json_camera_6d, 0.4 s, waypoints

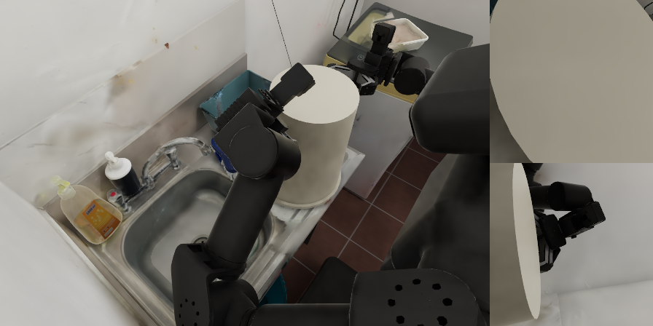R 243 -208 760, -77 38 -51, -63 -55 55, 107. L 81 -86 698, 39 -2 92, 60 77 -23, 107. Camera 933, -1 -58 -81
{"right": {"position": [0.243, -0.208, 0.760], "rotation": [0.069, -0.748, -0.660, -0.630, -0.546, 0.553], "gripper": 0.107}, "left": {"position": [0.081, -0.086, 0.698], "rotation": [0.704, -0.639, -0.309, 0.596, 0.769, -0.231], "gripper": 0.107}}

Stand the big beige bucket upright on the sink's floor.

{"right": {"position": [0.241, -0.206, 0.759], "rotation": [0.071, -0.748, -0.660, -0.631, -0.546, 0.551], "gripper": 0.107}, "left": {"position": [0.083, -0.086, 0.704], "rotation": [0.711, -0.635, -0.302, 0.593, 0.772, -0.227], "gripper": 0.106}}
